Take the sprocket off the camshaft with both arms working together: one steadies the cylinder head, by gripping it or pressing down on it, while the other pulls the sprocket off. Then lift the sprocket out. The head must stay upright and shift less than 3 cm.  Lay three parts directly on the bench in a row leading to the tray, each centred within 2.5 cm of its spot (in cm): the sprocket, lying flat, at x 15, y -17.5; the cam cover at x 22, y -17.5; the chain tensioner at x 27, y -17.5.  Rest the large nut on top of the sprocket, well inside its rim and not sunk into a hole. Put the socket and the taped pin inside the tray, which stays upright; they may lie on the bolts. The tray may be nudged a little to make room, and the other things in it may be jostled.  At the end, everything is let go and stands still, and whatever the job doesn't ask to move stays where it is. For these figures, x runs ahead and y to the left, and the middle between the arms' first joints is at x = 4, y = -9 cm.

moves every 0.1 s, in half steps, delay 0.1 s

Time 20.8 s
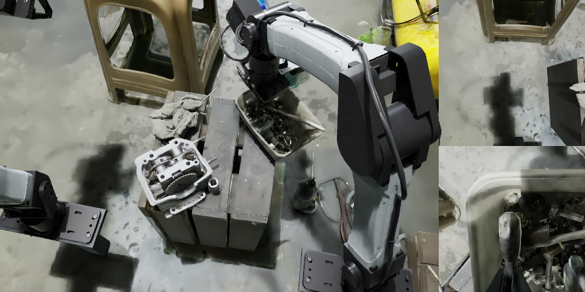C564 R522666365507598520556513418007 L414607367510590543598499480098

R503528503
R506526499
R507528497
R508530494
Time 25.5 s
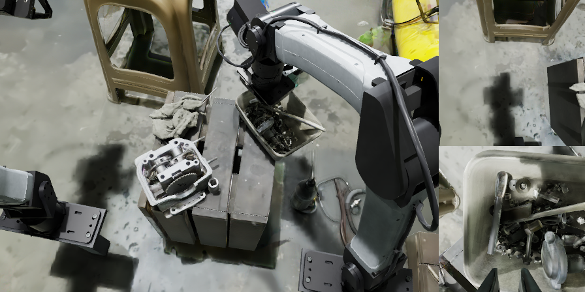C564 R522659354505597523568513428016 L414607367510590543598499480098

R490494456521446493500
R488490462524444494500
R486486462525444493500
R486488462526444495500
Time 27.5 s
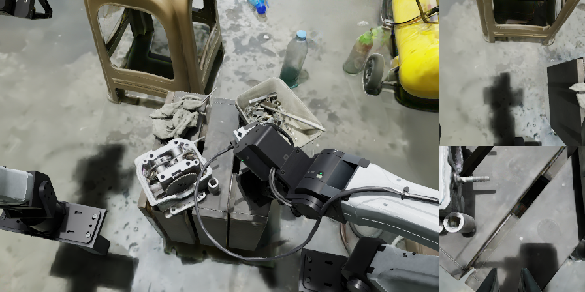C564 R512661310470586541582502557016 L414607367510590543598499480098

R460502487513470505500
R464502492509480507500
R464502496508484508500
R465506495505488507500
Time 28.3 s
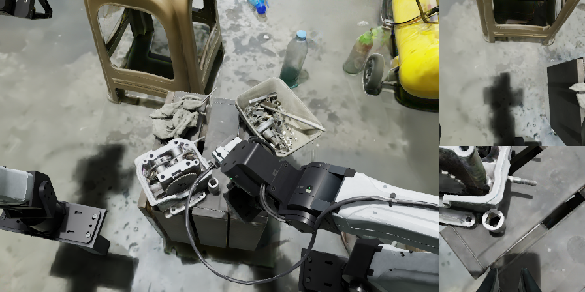C564 R505662307463584540572499569016 L414607367510590543598499480098

R483504501504496505500
R486504502504498505500
R488504503
R488504503
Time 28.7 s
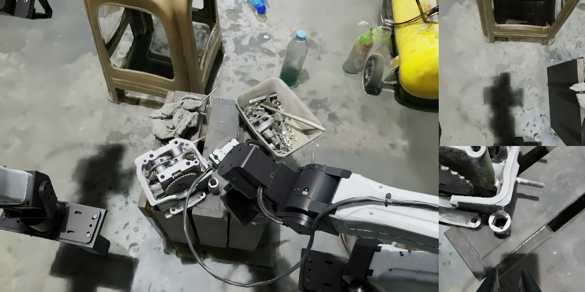C564 R504662307462584540571499570016 L414607367510590543598499480098

R490504502
R493504503
R494500502
R497500503
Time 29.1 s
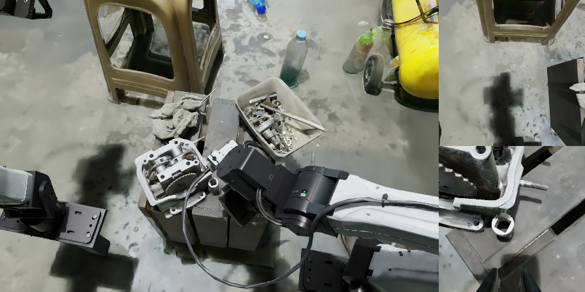C564 R503663307461583541571499570016 L414607367510590543598499480098

hold
hold
hold
hold
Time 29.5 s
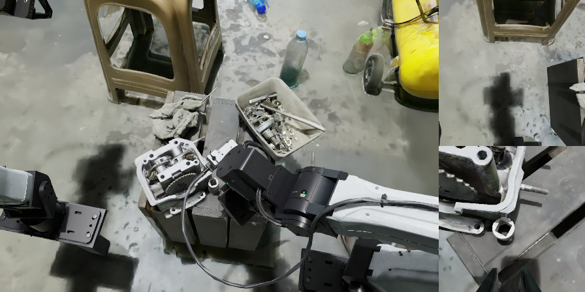C564 R503663307460582541571499570016 L414607367510590543598499480098

R491518504499500498520
R479536511499502498520
R480532509499502498511
R477528512
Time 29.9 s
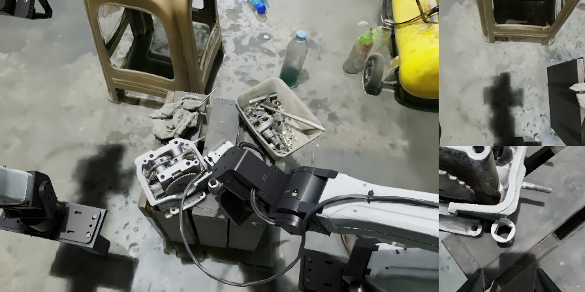C564 R502669308464584540571497570035 L414607367510590543598499480098

R472518516503502507500
R476514515501502506500
R481516512
R482512514501502506500
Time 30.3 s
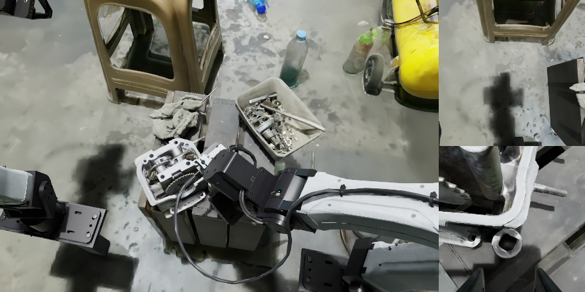C564 R499672309463584540571497571035 L414607367510590543598499480098

R482512514501502506500
R487508510
R489506509
R491508508
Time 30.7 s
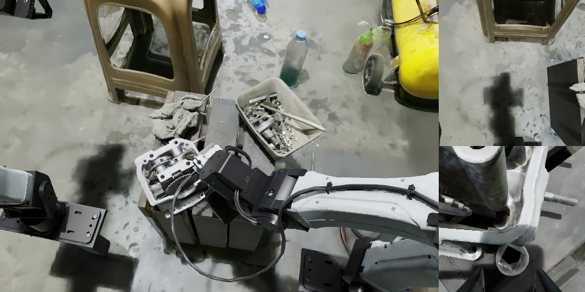C564 R497674310462583541571498570035 L414607367510590543598499480098

R491512510
R493514509
R493510509
R495506509
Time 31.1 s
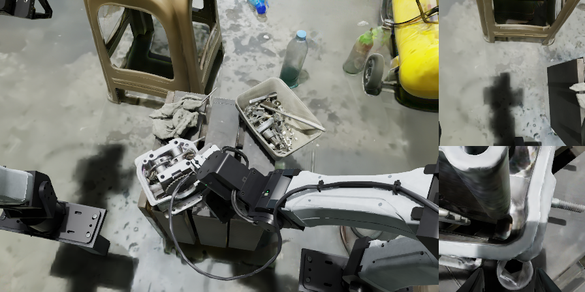C564 R496676311462583541571498570035 L414607367510590543598499480098

R498502505
R500500504
hold
hold
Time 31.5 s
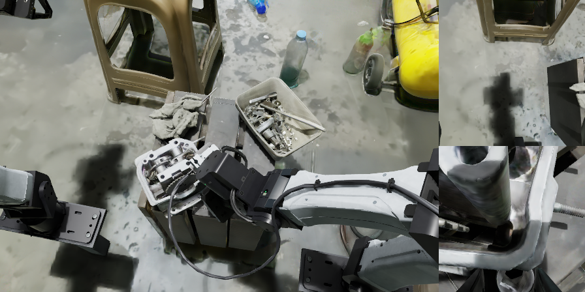C564 R495676312462582541571498570035 L414607367510590543598499480098

hold
hold
hold
hold
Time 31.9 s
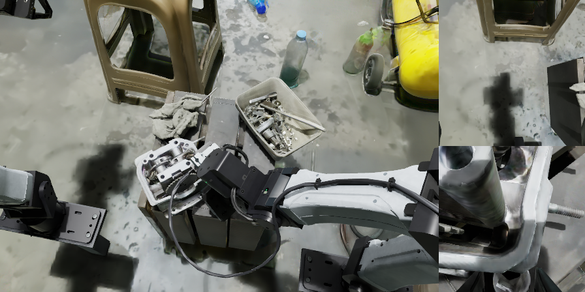C564 R495676312461583541571499570035 L414607367510590543598499480098

hold
hold
R501500502500500500465
R503500503500500500465
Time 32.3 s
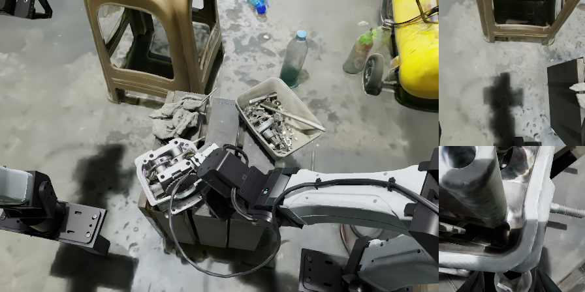C564 R495676312461582541571499570022 L414607367510590543598499480098

R504498500499500498479
R504496500499500498479
R514476492500500500479
R524456481
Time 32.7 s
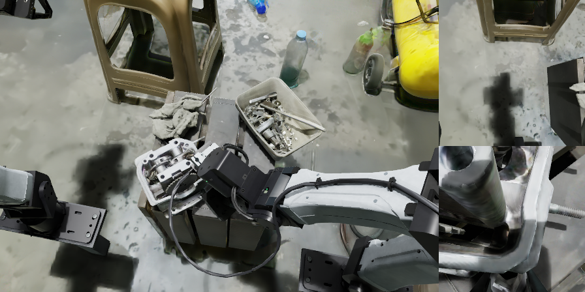C564 R496676312461583540571499570022 L414607367510590543598499480098

R538434477
R544420477
R566418498498496494490
R586416522493492490490
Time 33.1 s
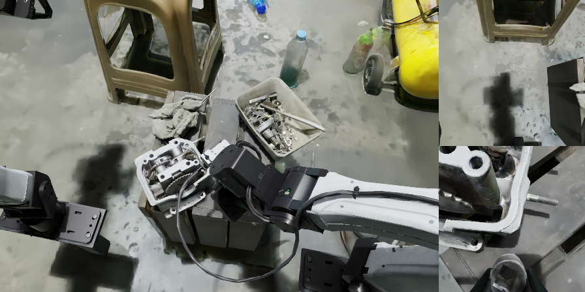C564 R502666309459582541571500570022 L414607367510590543598499480098

R574432551493490490490
R551452559494484492490
R531474557494478492490
R513484536495478493490
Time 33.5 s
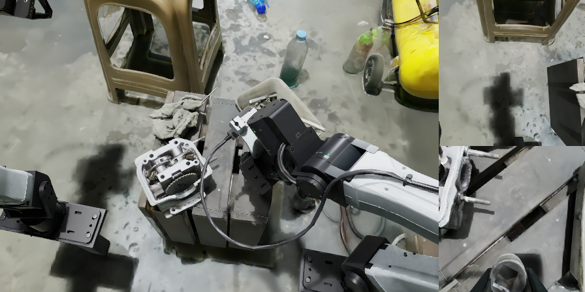C564 R515658322465585539573498569022 L414607367510590543598499480098

R504480544497478497490
R498476557498480501490
R503476579498482501490
R501476563501486502490
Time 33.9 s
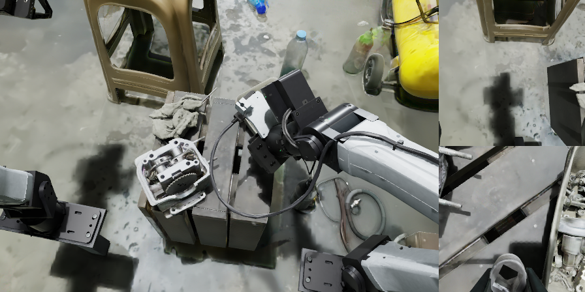C564 R518658331466587534569499572022 L414607367510590543598499480098

R497478560501484502490
R498478562501484502490
R504478581501484502490
R503478564501488502490
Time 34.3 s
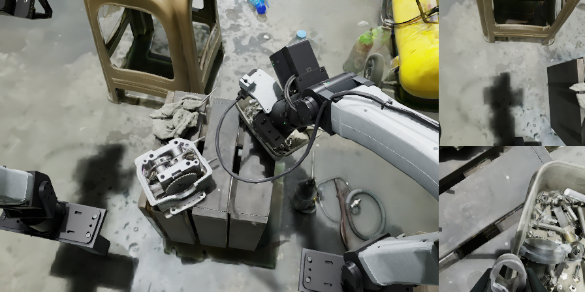C564 R519658341465588532566499575022 L414607367510590543598499480098

R496496556501486502490
R489510550499486503490
R488520553498488501490
R489508541501492502490
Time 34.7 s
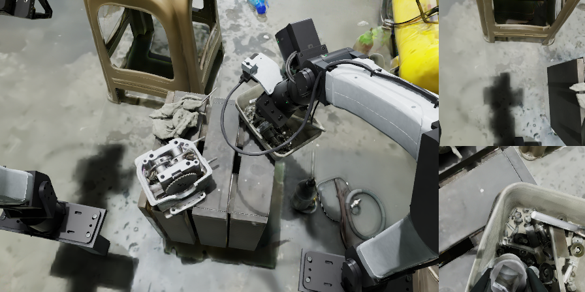C564 R521662351466590528563500578022 L414607367510590543598499480098

R484502529504494505490
R479500522507494506490
R478508520505496507490
R478514516502496506490
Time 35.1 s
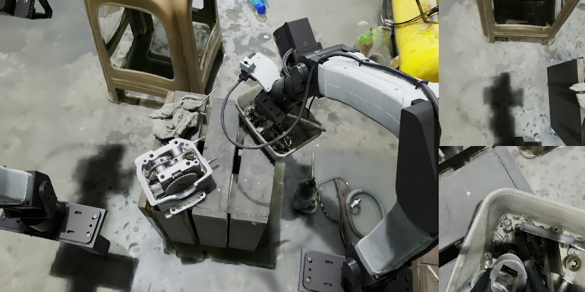C564 R521665355466589529562499579022 L414607367510590543598499480098

R481510510502496506490
R483510505502496506490
R483510501502496506490
R484514498
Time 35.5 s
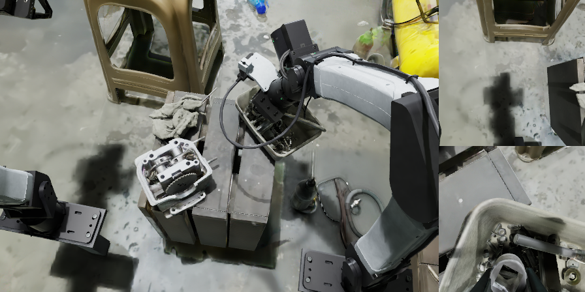C564 R520667356465589530562498579022 L414607367510590543598499480098

R484518498
R485514500
R487508499
R488502497
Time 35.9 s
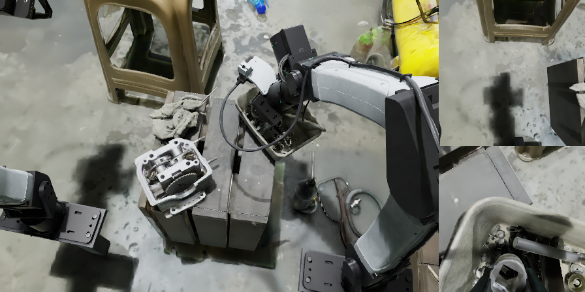C564 R520670357465589530562498579022 L414607367510590543598499480098

R488500497
R487500495
R487498495
R491500495
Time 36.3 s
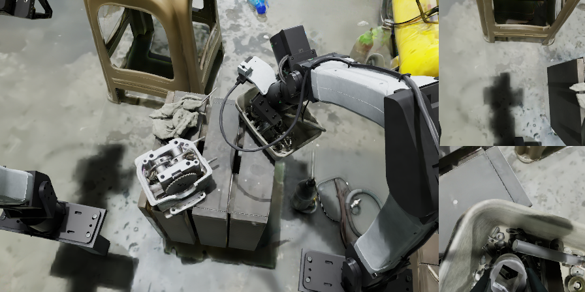C564 R519670357464588530562498579022 L414607367510590543598499480098

R492500497
R494500496
R495500498
R497498499
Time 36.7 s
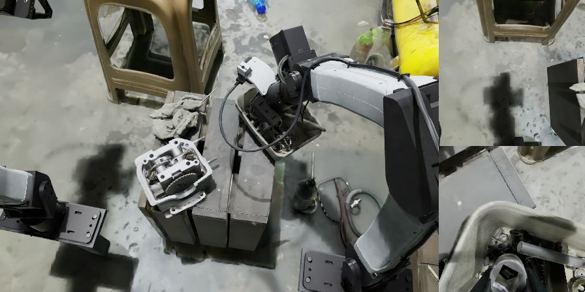C564 R519670356463588529561499579022 L414607367510590543598499480098

R498498501
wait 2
R500498500500502500514
R500498500500502500511
R500498500500502500509
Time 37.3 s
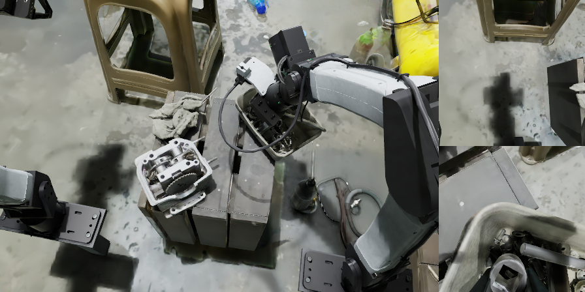C564 R518670356463588529561499580033 L414607367510590543598499480098

hold
hold
hold
R504474500
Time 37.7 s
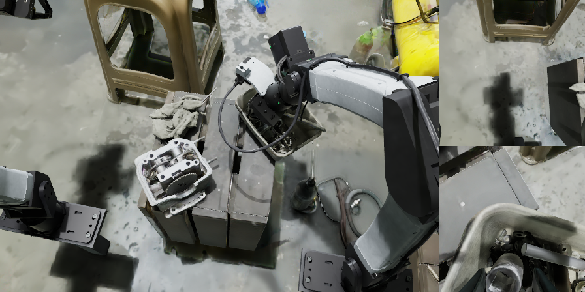C564 R518670356463588529561499579032 L414607367510590543598499480098

R506448498
R526436478492504497500
R543430462488506497500
R554440449483508496500
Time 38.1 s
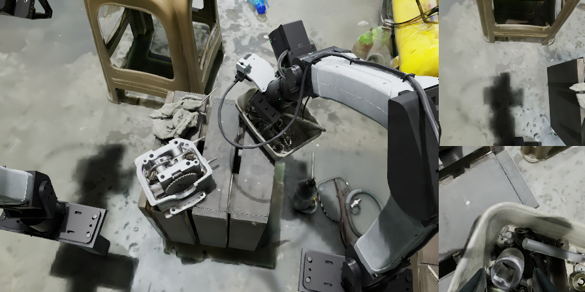C564 R519664354464589527561501579032 L414607367510590543598499480098

R559462444481508495500
R554480449479508496500
R543486453481506497500
R535486459486504497500
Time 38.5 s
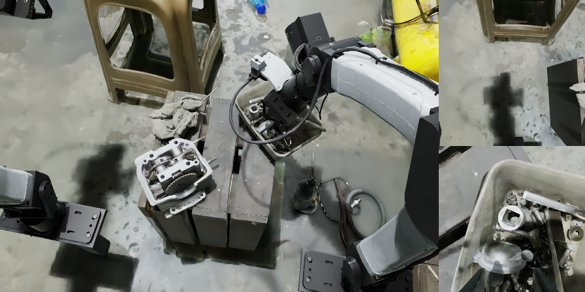C564 R526661348467592521565506576032 L414607367510590543598499480098

R531484465488502498500
R526486469491500499500
R526488474493500499500
R522488475493500499500
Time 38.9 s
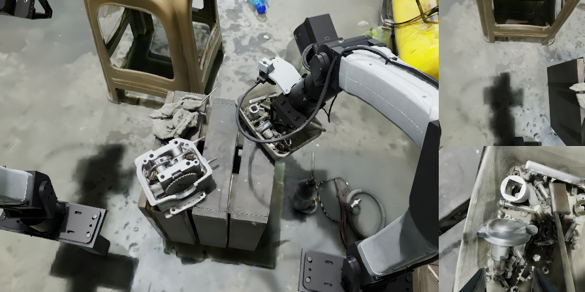C564 R530660344468594516567510573032 L414607367510590543598499480098

R522486475
R522486475496500500500
R520486481
R514490483
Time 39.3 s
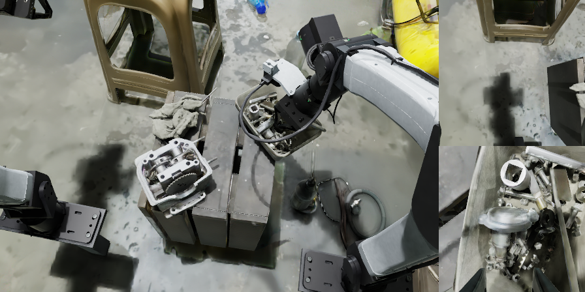C564 R532659343469594514568511572032 L414607367510590543598499480098

R511494485
R510494487
R510494487
R510494487
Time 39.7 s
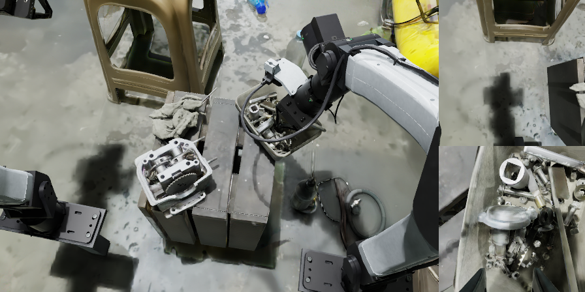C564 R532659342469594514568512572032 L414607367510590543598499480098

R508496488
R505498491
R502500495
hold
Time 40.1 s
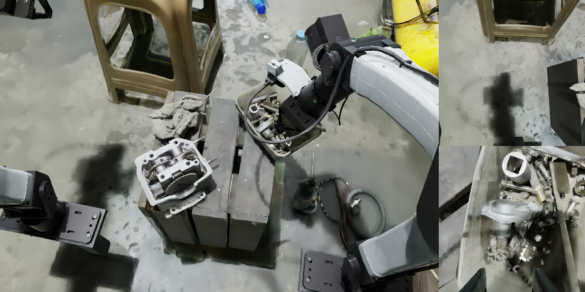C564 R533658341469594514567512573032 L414607367510590543598499480098

hold
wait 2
R492520501
R482536503
R476552506497500499500
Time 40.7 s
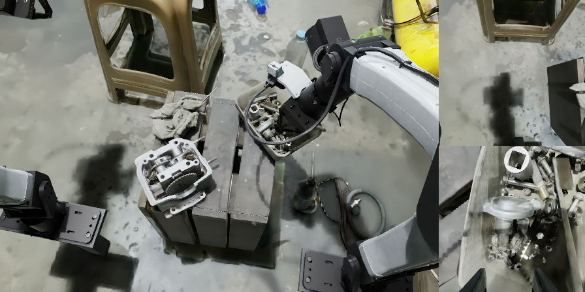C564 R533660340469594512567513573032 L414607367510590543598499480098

R471554514
R474544515
R479542513
R483536516
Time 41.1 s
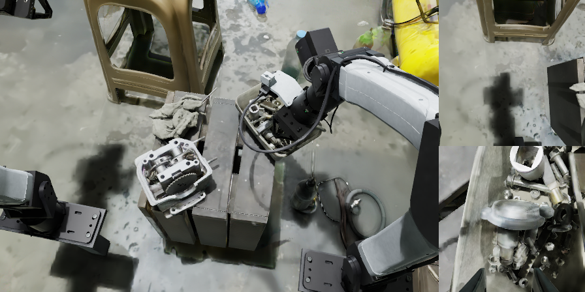C564 R530666340468594512566513574032 L414607367510590543598499480098

R482538514
R485532511
R487530510
R489528509
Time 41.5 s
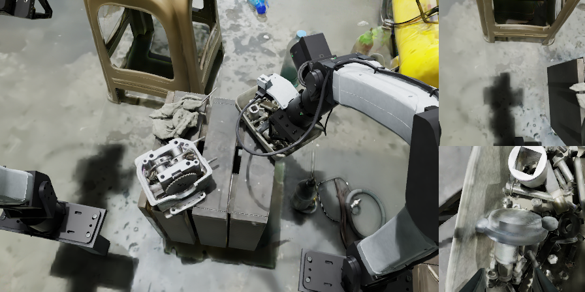C564 R529669341468594512566513574032 L414607367510590543598499480098

R488532507
R488534507
R488534507
R490528507
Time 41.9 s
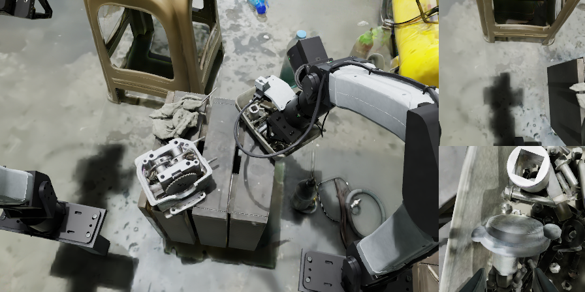C564 R528672342468594512566513574032 L414607367510590543598499480098

R492522506
R493518505
R495518504
R494518502
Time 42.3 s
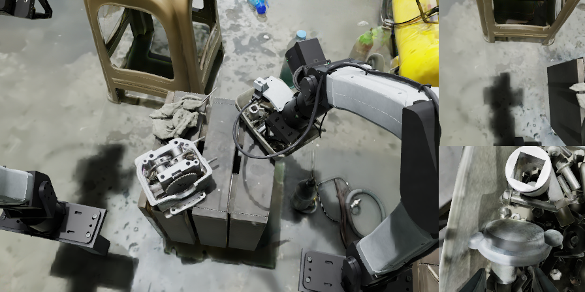C564 R528672342467594513566513574032 L414607367510590543598499480098

R494518502
R496514502
R501508502
R502502504
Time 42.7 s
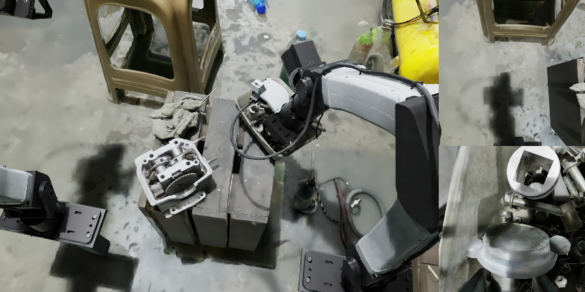C564 R527675342469594512567513573032 L414607367510590543598499480098

hold
hold
hold
hold
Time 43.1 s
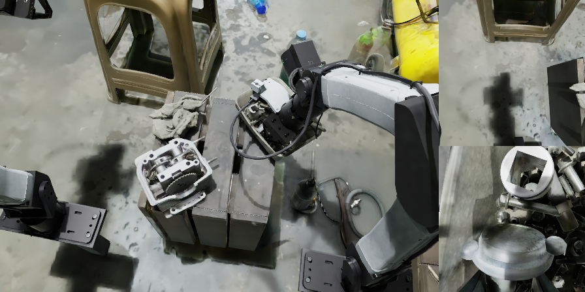C564 R527675343469594512568513573032 L414607367510590543598499480098

R500500500501498502468
R500498500501498502468
R500498500501498502481
R500500500500498500481
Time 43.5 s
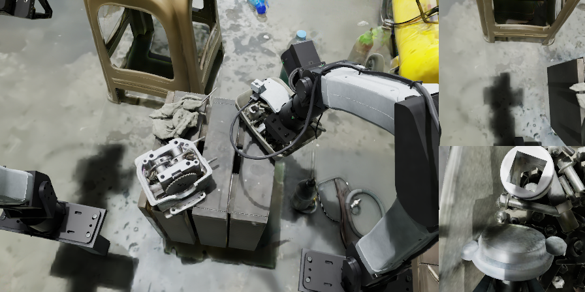C564 R527675343469594512568513573019 L414607367510590543598499480098

R500500500500498500481
R509476496
R517452495
R525422492
R530392494
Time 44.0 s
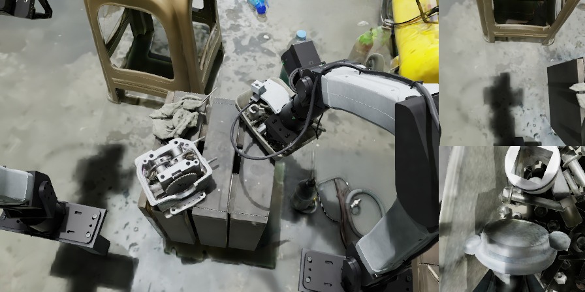C564 R529673341470595509567514573019 L414607367510590543598499480098

R512396488511506495490
R491418473513512484490
R470454456513520470490
R455474450514528461490
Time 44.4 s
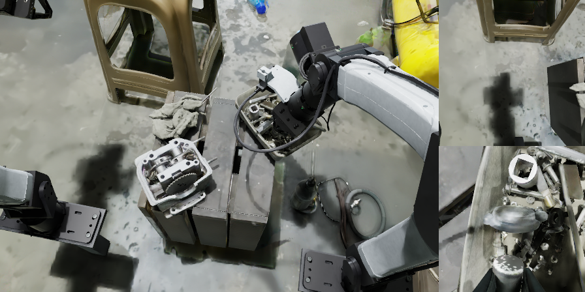C564 R527661338476596516568505573019 L414607367510590543598499480098

R456484453519536457490
R466486460522544456490
R475488472529548455490
R478490483531550454490
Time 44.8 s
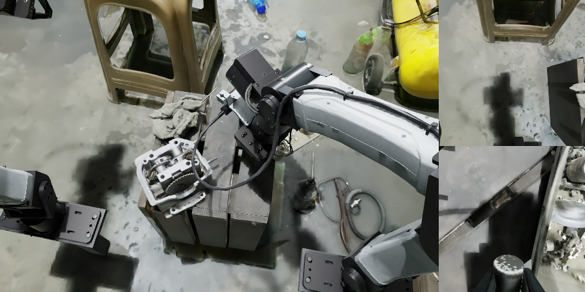C564 R516661327497597523573486567019 L414607367510590543598499480098

R491512504526544465490
R503530518522536475490
R521542530518528486490
R525544537516518491490
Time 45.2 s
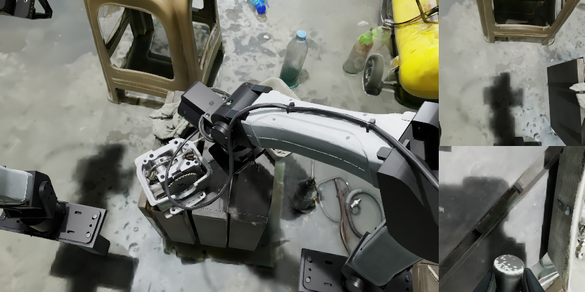C564 R512666326515594529578470555019 L414607367510590543598499480098

R522544536514512496490
R519532533512510497490
R513524531511506500490
R510518528510504498490
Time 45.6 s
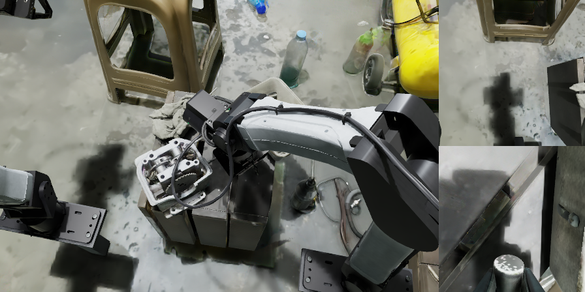C564 R514674329517594530580469552019 L414607367510590543598499480098

R511518526510504498490
R512516523507502497490
R513514521507502495490
R515512520507502495490
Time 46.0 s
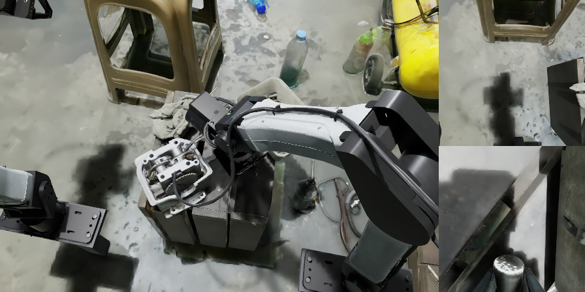C564 R514677331516594531581469550019 L414607367510590543598499480098

R514512518507500495490
R516514517507500495490
R516508517507502495490
R513502516504502494490
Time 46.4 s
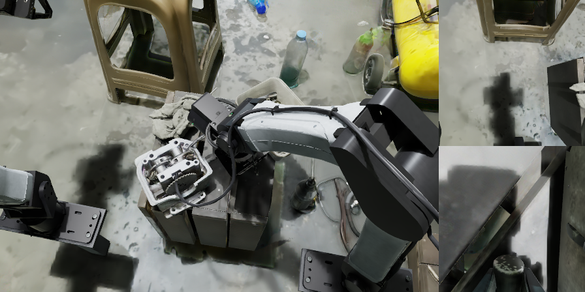C564 R515679332516593531580469551019 L414607367510590543598499480098

R513498514504502494490
R512496512504502494490
R510496513505502496490
R510496513507502495490
R510496513505502496490
R508496509505502496490
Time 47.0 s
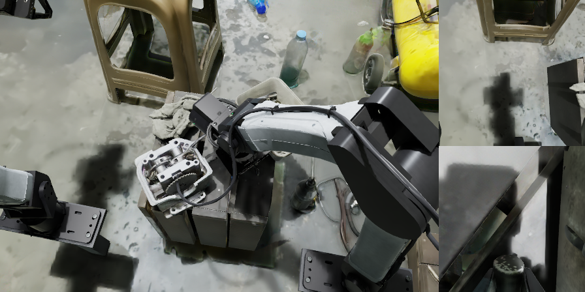C564 R516680333518593532580467550019 L414607367510590543598499480098

R503496507
R499496503
R496496502
R496498500
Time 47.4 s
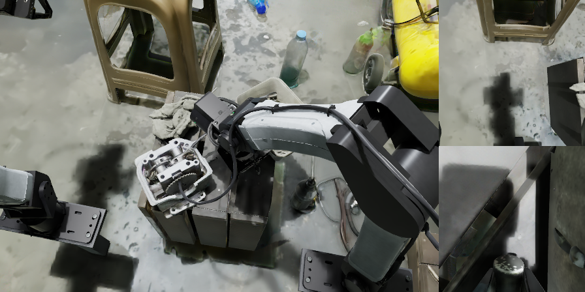C564 R517680333519592534580465549019 L414607367510590543598499480098

R496498500
R496498500
R496498500
R496498500
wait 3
R498498501500500500514 L508506494497504499460
R498498501500500500510 L517510488495506498460
R494476492500500500508 L534520477490512496460
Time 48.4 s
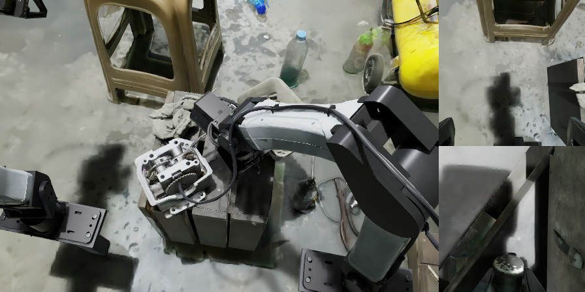C564 R516679334519592534580465549024 L415607366510590543598499480069

R494454481 L549528466486518493460
R490430472 L559536455483522490460
R486410467 L563534449482524488470
R493426473 L546522459487516490486
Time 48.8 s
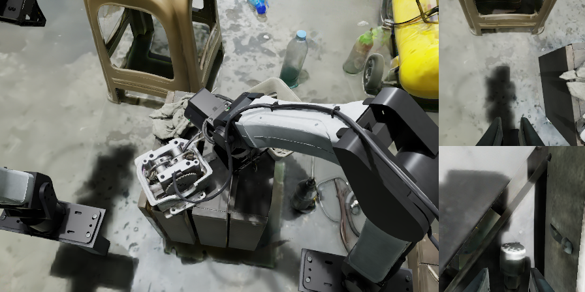C564 R513672332518592534580466550029 L423613362516592535595495469000

R500442474495488498500 L547520458485518491500
R507456475489474494500 L553526456485518489500
R499454477484460494500 L564534447480524489500
R487446479483450496500 L567536443477524488500
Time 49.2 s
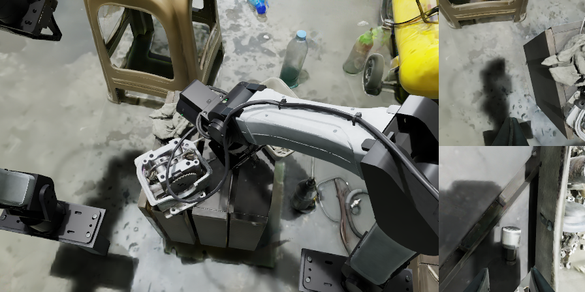C564 R512664330517593534575466557029 L431617358522594526591489460000

R481444480483446496500 L567532443479522487500
R482446479481444495500 L567532443478522485500
R483452475481442495500 L565534444478522485500
R482454473479440496500 L566532446478522485500
